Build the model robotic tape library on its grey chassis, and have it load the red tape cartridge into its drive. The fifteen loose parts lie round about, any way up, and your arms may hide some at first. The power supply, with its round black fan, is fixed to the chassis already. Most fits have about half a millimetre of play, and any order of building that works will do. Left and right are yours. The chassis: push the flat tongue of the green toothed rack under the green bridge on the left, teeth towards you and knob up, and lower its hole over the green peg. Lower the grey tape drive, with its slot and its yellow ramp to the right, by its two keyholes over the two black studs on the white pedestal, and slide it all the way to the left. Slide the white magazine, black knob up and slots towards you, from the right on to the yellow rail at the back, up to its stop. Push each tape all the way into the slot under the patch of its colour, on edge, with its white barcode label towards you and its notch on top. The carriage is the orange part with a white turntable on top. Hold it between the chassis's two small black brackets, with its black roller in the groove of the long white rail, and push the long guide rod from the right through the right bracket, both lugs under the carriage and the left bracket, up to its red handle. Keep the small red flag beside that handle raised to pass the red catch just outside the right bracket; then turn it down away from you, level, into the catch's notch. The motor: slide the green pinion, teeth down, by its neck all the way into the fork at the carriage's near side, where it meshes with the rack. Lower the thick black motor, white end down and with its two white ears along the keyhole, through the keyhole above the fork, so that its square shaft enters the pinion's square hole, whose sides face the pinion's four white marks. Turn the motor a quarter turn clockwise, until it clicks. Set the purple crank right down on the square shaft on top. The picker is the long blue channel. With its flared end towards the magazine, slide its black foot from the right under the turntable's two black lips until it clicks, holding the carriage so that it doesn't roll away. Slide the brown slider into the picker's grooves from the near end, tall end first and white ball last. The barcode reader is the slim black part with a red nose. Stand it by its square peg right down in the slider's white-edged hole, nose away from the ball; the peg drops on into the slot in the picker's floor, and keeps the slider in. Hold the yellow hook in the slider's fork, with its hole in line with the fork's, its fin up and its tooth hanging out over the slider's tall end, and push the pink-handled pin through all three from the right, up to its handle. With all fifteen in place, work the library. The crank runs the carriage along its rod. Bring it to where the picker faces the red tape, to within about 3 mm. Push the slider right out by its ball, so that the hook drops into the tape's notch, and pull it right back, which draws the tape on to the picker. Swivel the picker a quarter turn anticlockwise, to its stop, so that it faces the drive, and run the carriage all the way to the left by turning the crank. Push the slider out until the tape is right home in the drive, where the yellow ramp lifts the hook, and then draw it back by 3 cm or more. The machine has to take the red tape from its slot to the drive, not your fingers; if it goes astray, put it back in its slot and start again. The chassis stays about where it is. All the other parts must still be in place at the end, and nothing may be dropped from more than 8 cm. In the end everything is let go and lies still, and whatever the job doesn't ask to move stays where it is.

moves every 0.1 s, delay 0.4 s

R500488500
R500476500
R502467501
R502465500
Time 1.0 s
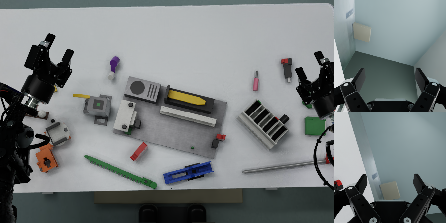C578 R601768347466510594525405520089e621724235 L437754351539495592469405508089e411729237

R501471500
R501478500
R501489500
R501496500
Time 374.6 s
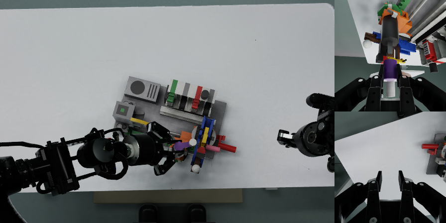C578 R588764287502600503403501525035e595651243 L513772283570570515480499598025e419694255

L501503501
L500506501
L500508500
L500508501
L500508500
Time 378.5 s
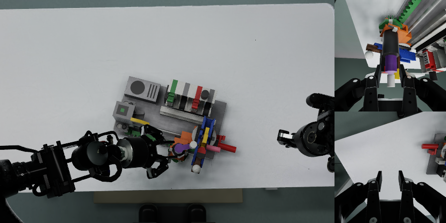C578 R588764287502600503403501525036e595651243 L507773281569571514481499598037e416695253

hold
hold
hold
hold
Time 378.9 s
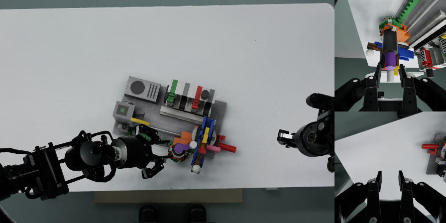C578 R588764287502600503403501525036e595651243 L506772281569571515480499598037e413693251

L489498500501502502500
L479497500503503504500
L462494502506504507500
L450492500507506509500
L443490503508505510500
L442489503509505511500
L441489503509505511500
L442489502509506510500
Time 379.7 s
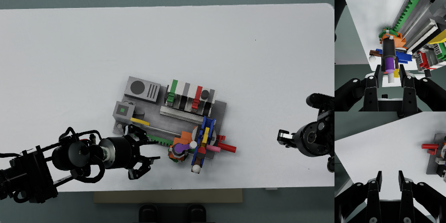C578 R588764287502600503403501525036e595651243 L492771280563576514489491599037e408688244

L443489502509506510500
L444490503509505510500
L450491503508504509500
L456492502506503508500
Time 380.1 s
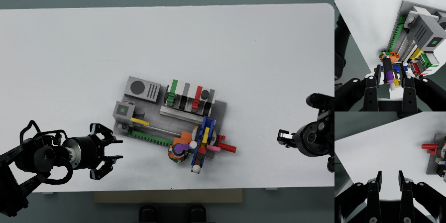C578 R588764287502600503403501525036e595651243 L468767281552583518502478597037e401681231

L464493502505502506500
L470494502505502505500
L477496501503502504500
L484495502503501503500
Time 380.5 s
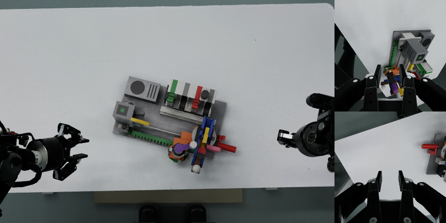C578 R588764287502600503403501525036e595651243 L448764281542588524513468594037e396679219

L492495504503501501500
L498498502
hold
hold
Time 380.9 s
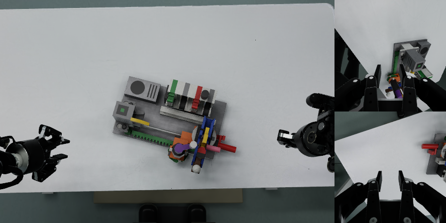C578 R588764287502600503403501525036e595651243 L438762281537589527518465592037e395678214

hold
L509501503499499497500
L520501505499497494500
L533504506498495490500
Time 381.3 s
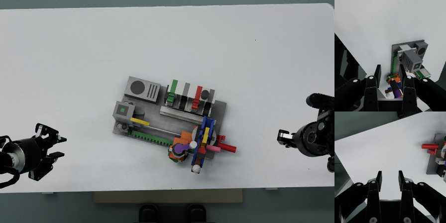C578 R588764287502600503403501525036e595651243 L437762282538588528518464591037e396678214

L543505507497494485500
L545506506496493482500
L544507504496491480500
L541508502496490478500
L541509498495491477500
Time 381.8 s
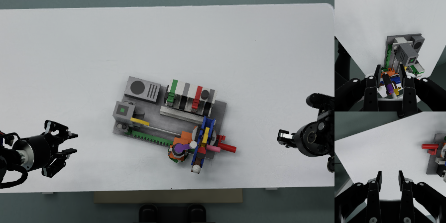C578 R588764287502600503403501525036e595651243 L450762285549582529504464593037e397678219

L541509495494491478500
L543509494495490479500
L548509490495491480500
L551509487495493480500
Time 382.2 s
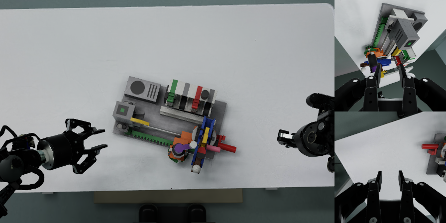C578 R588764287502600503403501525036e595651243 L468764287569564535480471594037e399682227

L554508486496494482500
L555509485495495485500
L553506484496497487500
L549505485497497489500
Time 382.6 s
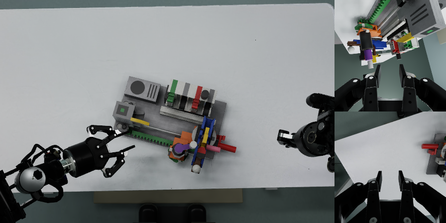C578 R588764287502600503403501525036e595651243 L486766286579543543459485590037e402691237

L541504488497498492500
L536503490498499494500
L526503498499500497500
L519505502
